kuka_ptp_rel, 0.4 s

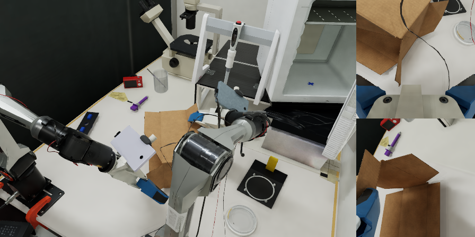R joints -13 100 -70 63 62 81, 411 -131 167, 35 78 -52, 44 -63 -64, 2. L joints -84 98 -68 37 46 55, 157 -127 112, 50 -42 -76, -44 -88 20, 0. Camera -208 -416 820, 63 35 -69, 48 -88 -1

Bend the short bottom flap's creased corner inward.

R: GRIP(0.0)
L: PTP_REL {A1 6.47, A2 -6.81, A3 8.50, A4 -2.10, A5 -5.86, A6 7.60}
